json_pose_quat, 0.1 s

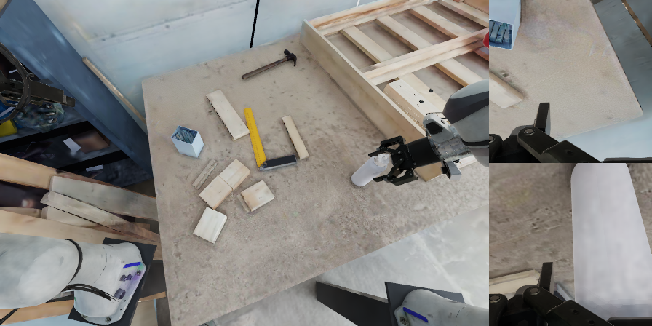R 405 -337 102, -1 57 -82, -100 0 1, 88. L 350 539 384, 48 0 -88, -1 100 0, 88. Camera 70 9 684, 47 13 -88, 14 -99 -7
{"right": {"position": [0.405, -0.337, 0.102], "rotation": [0.210, -0.674, 0.675, 0.215], "gripper": 0.088}, "left": {"position": [0.350, 0.539, 0.384], "rotation": [0.248, -0.005, 0.969, -0.001], "gripper": 0.088}}

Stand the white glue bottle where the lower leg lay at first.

{"right": {"position": [0.406, -0.336, 0.108], "rotation": [0.213, -0.674, 0.674, 0.215]}}
